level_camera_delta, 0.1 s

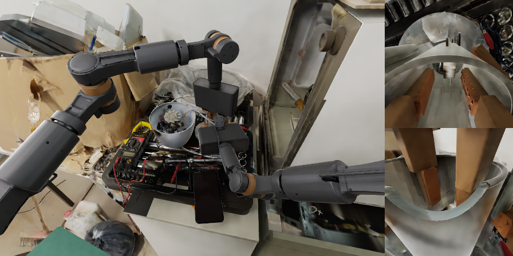R 52 433 506, -10 17 98, 99 0 10, 63. L 54 431 511, 3 100 4, 83 0 -55, 26. Base. Head 24 43. Camera 506, -5 67 74, 100 7 0

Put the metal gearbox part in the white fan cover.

R500500500500500500498 L500500500500500500509 E500500
